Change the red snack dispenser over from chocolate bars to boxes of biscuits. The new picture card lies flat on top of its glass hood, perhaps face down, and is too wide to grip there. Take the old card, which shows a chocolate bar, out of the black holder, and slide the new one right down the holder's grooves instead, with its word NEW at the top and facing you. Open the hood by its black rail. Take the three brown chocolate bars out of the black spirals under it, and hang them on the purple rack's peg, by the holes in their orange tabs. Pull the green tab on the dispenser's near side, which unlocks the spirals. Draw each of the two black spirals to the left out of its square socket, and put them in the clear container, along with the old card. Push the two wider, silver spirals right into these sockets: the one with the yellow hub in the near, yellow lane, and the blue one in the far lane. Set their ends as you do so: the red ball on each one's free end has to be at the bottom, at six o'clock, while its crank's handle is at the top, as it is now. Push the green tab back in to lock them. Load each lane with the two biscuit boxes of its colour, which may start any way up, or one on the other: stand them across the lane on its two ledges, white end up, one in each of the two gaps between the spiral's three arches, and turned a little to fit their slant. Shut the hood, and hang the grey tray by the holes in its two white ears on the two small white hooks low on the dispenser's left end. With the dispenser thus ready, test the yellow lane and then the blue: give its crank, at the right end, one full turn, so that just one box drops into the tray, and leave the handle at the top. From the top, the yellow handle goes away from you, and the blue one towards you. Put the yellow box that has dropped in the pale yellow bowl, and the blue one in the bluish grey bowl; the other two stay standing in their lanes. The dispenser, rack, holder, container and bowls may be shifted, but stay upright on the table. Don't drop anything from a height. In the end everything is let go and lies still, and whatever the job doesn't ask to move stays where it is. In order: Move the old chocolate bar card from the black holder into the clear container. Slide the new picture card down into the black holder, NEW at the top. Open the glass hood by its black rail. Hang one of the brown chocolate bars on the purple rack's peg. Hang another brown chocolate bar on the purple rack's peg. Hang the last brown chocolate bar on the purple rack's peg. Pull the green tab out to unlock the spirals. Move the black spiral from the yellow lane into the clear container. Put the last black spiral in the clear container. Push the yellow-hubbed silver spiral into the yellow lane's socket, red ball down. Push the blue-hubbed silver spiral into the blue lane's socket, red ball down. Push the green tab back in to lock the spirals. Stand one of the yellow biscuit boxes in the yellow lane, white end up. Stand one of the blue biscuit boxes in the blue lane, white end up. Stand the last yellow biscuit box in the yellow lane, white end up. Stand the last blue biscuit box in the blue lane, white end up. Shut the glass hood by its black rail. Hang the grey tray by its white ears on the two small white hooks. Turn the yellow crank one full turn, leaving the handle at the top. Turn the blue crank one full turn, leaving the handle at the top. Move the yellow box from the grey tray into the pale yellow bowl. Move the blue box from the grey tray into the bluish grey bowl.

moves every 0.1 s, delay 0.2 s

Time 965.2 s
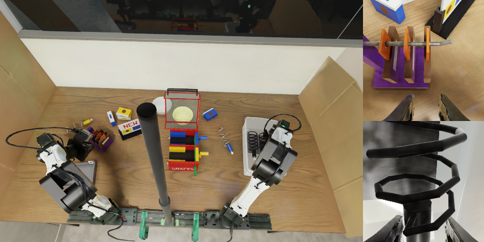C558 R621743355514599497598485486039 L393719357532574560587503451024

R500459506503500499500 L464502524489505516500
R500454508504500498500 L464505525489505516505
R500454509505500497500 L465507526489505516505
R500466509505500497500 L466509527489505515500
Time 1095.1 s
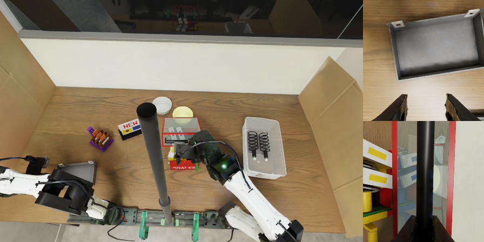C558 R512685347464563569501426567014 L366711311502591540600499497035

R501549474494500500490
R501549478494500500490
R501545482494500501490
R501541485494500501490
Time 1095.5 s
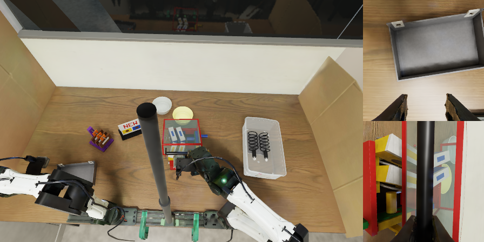C558 R512698339464563569501426567014 L366711311502591540600499497035

R501538488495500501490
R501534490496500501490
R501524493
R501514496
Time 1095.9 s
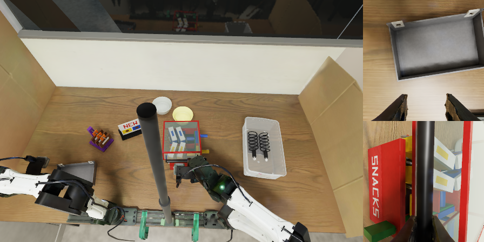C558 R512707336464565567500428570014 L366711311502591540600499497035

R501507497
R501507498
R501507498
R501507498
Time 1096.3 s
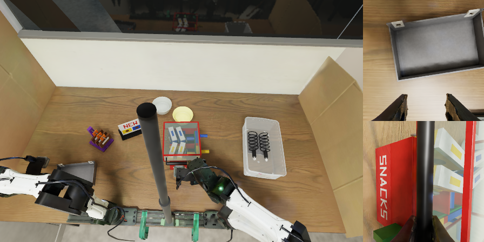C558 R512709335464565566500429570014 L366711311502591540600499497035

R501506498
R501506498
R501506498
R501506498
R501505498
R501505498
R501504499
R501502499
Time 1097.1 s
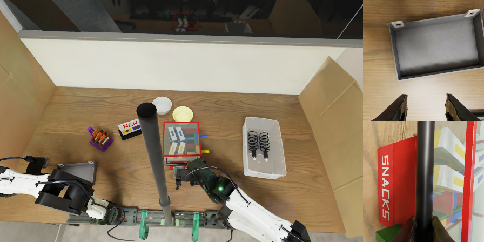C558 R512710335464566566500429571014 L366711311502591540600499497035

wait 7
R500501499500500500517
R500501499500500500517
R500501499500500500513
hold
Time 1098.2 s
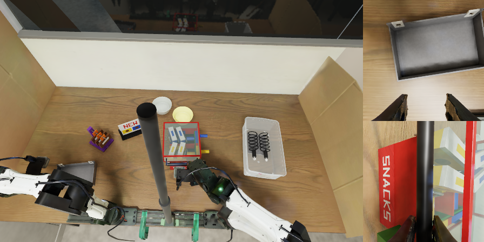C558 R512711335463565566502430571029 L366711311502591540600499497035

hold
hold
L501502500500495499500
L502504500499491498500
R504495496 L505510501497480495500
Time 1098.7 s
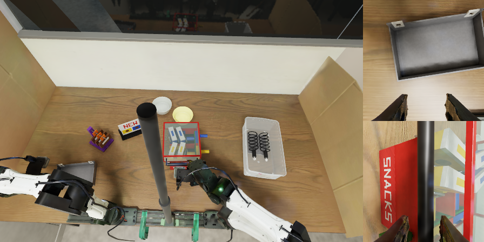C558 R511711335463566566502430571029 L366711311502591540600499497035

R507490491 L507517501495472492500
R510482485 L512524501493461487500
R511473483 L514527501492452485500
R511468485 L515529500491445483500
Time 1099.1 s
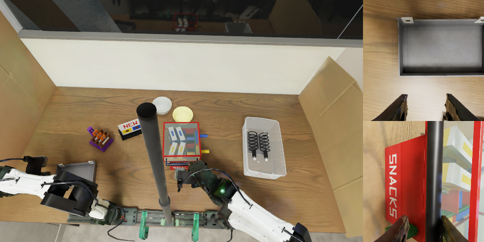C558 R514710330464567564498430572030 L367713312494593536597497525035

R510462492502503503500 L514529498490441483500
R508459499503503504500 L513530496489439483500
R507462502503503504500 L512531495489438484500
R505472503503502503500 L511531495488438485495
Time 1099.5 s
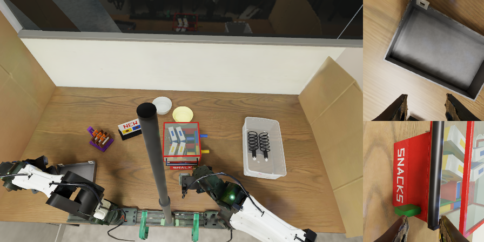C558 R517703326463568564498431572030 L371719313492597524574490566035

R502480503503502503500 L511532495488438485495
R502486503 L511531494489445486500
R502487503 L511530493489450488500
R502488502 L510527493490462490500
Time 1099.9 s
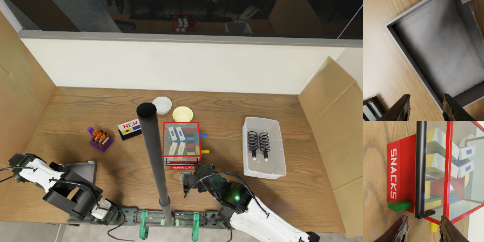C558 R518699326463567565499430572030 L374724315495599511526490596030

R502488502 L510527494491471492500
R501490502 L509530493493481494500
R501493502 L508533494494489495500
R501497502 L508527493495494496500
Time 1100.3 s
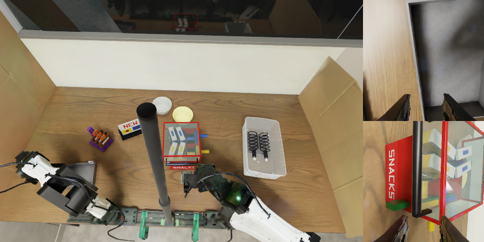C558 R518697326462565566501429571030 L375729315498600505493495600030

R501499501 L508520493495497496500
L507515494495499496500
L506513495495500497500
L506513495495500497500
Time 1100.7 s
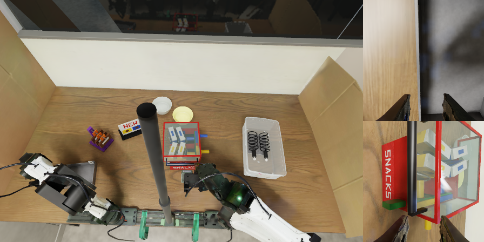C558 R518696326463565566501429570030 L375732315499600504488496599030

L506513495496500497500
L505511495496500497500
L504507497497500498500
L502503498
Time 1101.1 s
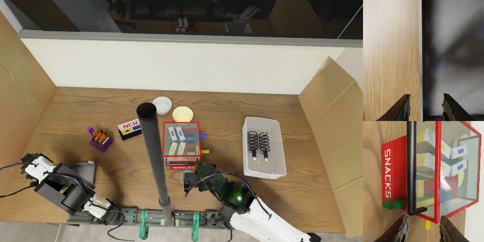C558 R518696326463565567501429570030 L376735314501600501488499599030

hold
hold
hold
hold
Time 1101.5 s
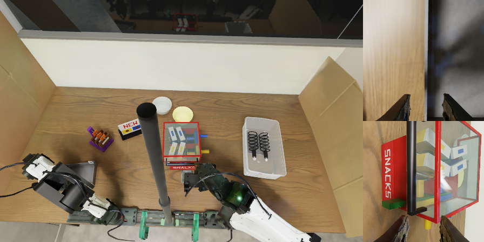C558 R518696326463565567501429570030 L377736313502600500488501599030

L500505501
L500510501
L501514500
L502516499
L502510500
L502509500
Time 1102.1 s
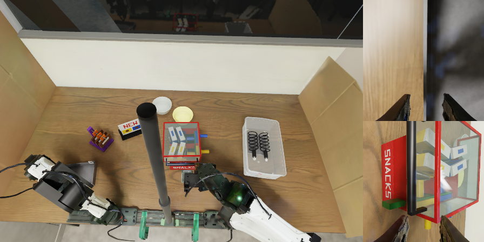C558 R518696326463565567502429570030 L376740314501600500488500599030

L500509501
L501510500
L502507500
L501506500
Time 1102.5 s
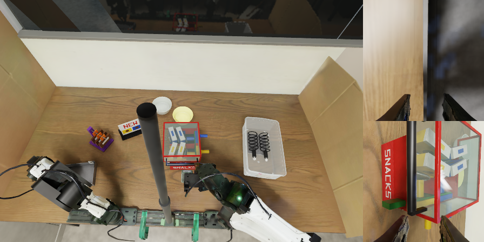C558 R518696326463565567501429570030 L376743314501600500488500599030

L500507500
L501509500
L502508500
L501504500
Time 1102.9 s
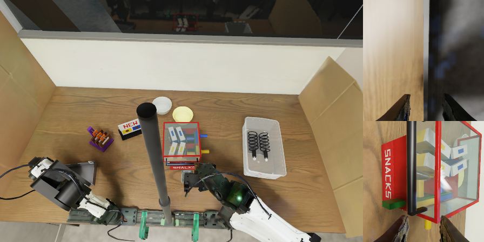C558 R518696326463565567501429570030 L376745314501600500488500599030

hold
hold
hold
L500501501500501500470
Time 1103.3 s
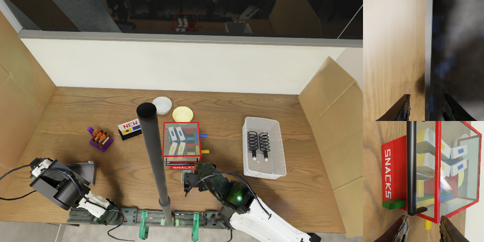C558 R518696326463565567501429570030 L377746313502600500488500599030

L500500501500501500470
L500500500500501500491
hold
hold
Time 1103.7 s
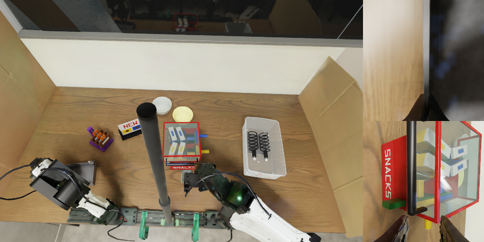C558 R518696326463565567501429570030 L377746314502600500488500599003

hold
L500490500
L500480500
L500470501
L497464503502502503498
L500465508504506506498
L505468510505509508498
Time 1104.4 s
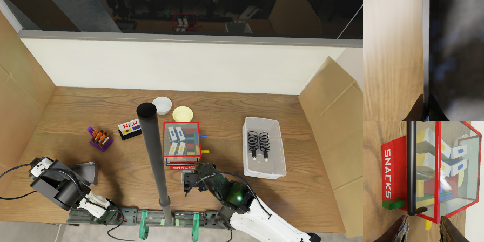C558 R518696326463565567501429570030 L381742311508600496488505599003

L523470510505517507498
L537473508504522505498
L553476508503529502498
L559478510503533502498
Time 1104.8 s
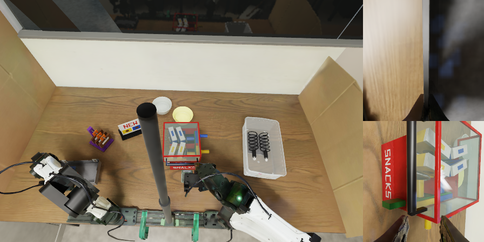C558 R518696326463565567501429570030 L388734313503600498503502600003

L555481514503533502498
L550484516503532502498
L544490518503530501498
L542493519502529500498
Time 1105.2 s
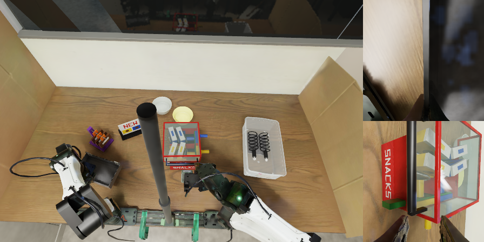C558 R518696326463565567501429570030 L408728316502600498541502591003

L541496522502528500498
L541498527502529500498
L543503538502531500498
L544505550503534500498
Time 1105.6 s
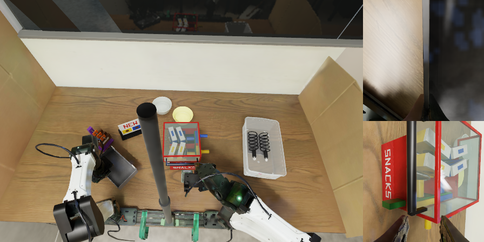C558 R518696326463565567501429570030 L422728322501600496572502569003

L543505559504534499498
L542506562505534499498
L540508562505532498498
L539509561504530498498
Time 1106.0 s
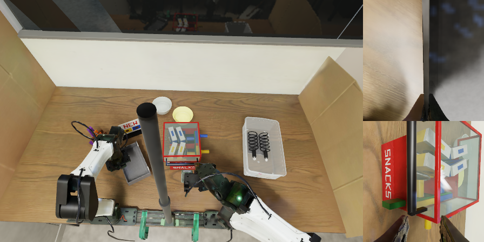C558 R518696326463565567501429570030 L437734337499600495593503538003

L534507554504525498498
L531505547504521498498
L527501534504514498498
L526498526505510498498
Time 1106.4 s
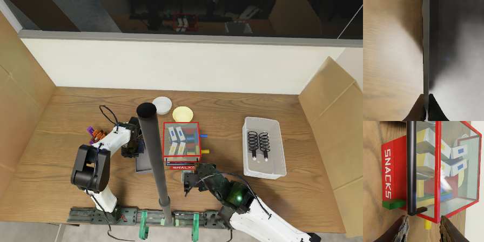C558 R518696326463565567501429570030 L448741352498600495599502511003

L525496518504505498498
L525495515504503498498
L518494514504501497498
L510492513504499497498
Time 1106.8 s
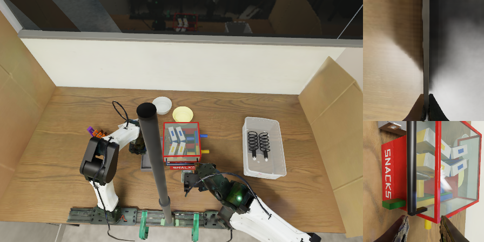C558 R518696326463565567501429570030 L455743355498600495600502501003

L506491513504498497498
L505490513505498497498
L505490513504498498498
L505491512504498498498
L504492510503498498498
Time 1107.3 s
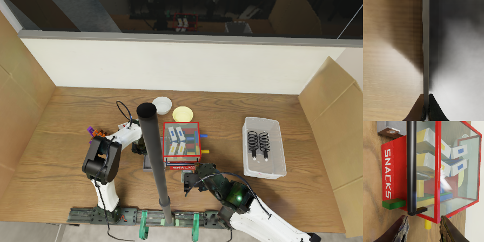C558 R518696326463565567501429570030 L457743356498600496600502500003

L502496504
L501498502
L501498501
hold
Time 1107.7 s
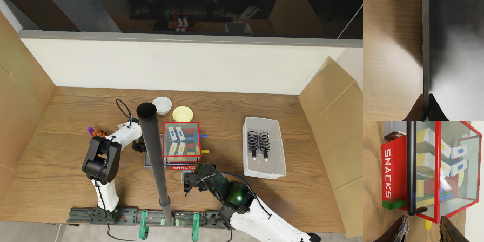C558 R518696326463565567501429570030 L458742358499600498600501502003

hold
hold
hold
hold
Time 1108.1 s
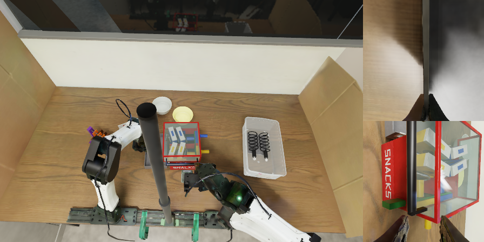C558 R518696326463565567501429570030 L458741358499600499600501502003

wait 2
L501500500
L503500500
L504500500501500500498
L504501500
L506501500
L507501500
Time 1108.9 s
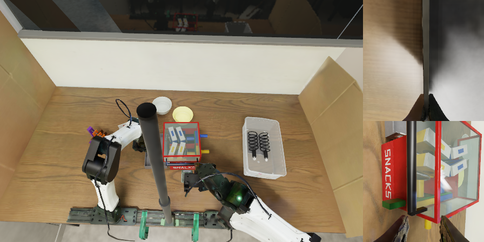C558 R518696326463565567501429570030 L458741358500600498600500503003

L508502501
L508503501
L508504501
L509505501
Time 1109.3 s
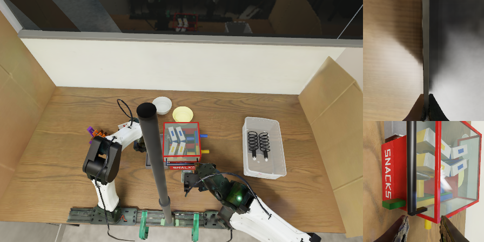C558 R518696326463565567501429570030 L459741358499600499600501502003

L509505501
L508505501
L506505501
L504504501
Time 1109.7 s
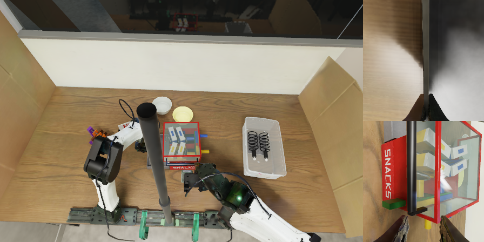C558 R518696326463565567501429570030 L461742358499600499600501503003

L503503501
L503503501
L503503501
L503503501
L503502501
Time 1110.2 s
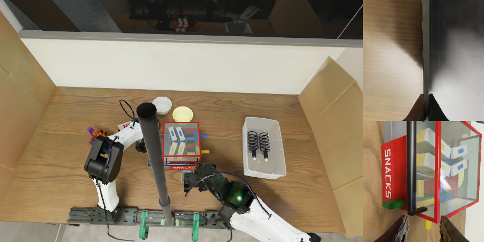C558 R518696326463565567501429570030 L461742358499600499600501503003

L502501501
L502500501
L502500500
L502500500
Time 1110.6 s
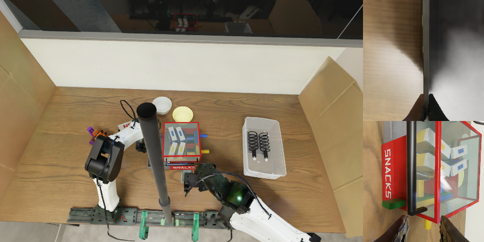C558 R518696326463565567501429570030 L462743358499600499600501502003

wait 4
R502501502496503502500 L500503500
R503501504493506503500 L498507500501500500498
R505502506487512508500 L498506499
R505502507482517512500 L498506496
R507502509477524517506 L498505496499499500523
R507501510473530520506 L498505496499499500523
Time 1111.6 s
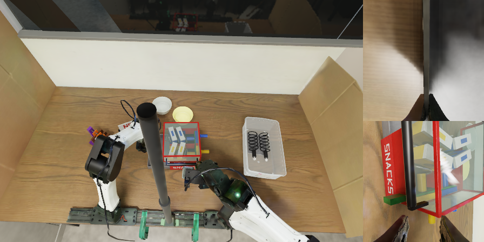C558 R522697329469570564513437576030 L462743359499600500600501502003

R508500510471534523506 L496496494498500501514
R507499511471537524500 L490488492497500503500
R507498510472539524505 L490475494498500503500
R507497510472540524500 L493463500
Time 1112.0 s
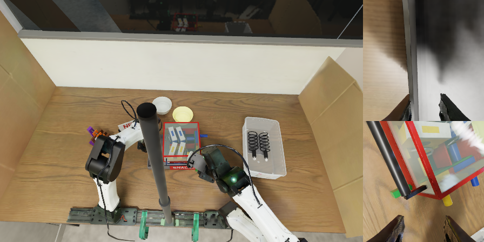C558 R529699334478583551551465579038 L463743358501600499600499502025

R507497511473542524500 L495458504505501500500
R507497512474543523500 L495458505507502499500
R506497512475544522506 L495462500510505496514
R506497512474545521506 L496466497513508494514
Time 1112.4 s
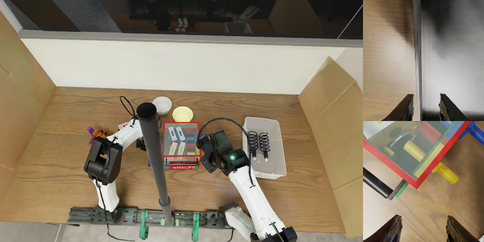C558 R535701338480592534585499553041 L463734358501600498600499502025

R505498512474546520506 L497463490517513490527
R505499513475547520500 L497464483518517488521
R504500512475547519500 L497466481518520487520
R504501512474548518500 L496469482518520488511
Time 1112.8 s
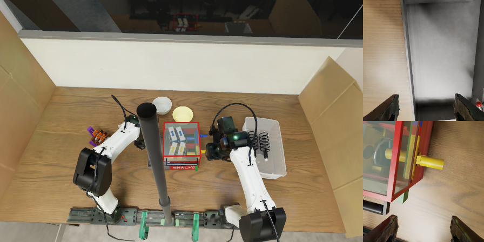C558 R540702341476595518597523504049 L466722357515598516599486493058

R503502513474548517505 L496478483514517491505
R502504514474548516505 L496486484510514494500
R501505513473549516500 L495496489505510498500
R500507513472549516500 L493502492502506501500
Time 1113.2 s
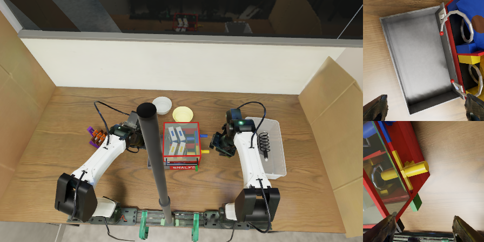C558 R543704344468594506581531450054 L468711354533589530593474474069

R499508512472548515500 L491505494501504502500
R497510512472547515500 L490505494500502503500
R496509511474543514500 L489505495500501503500
R495508510476539513500 L489505495500501503500
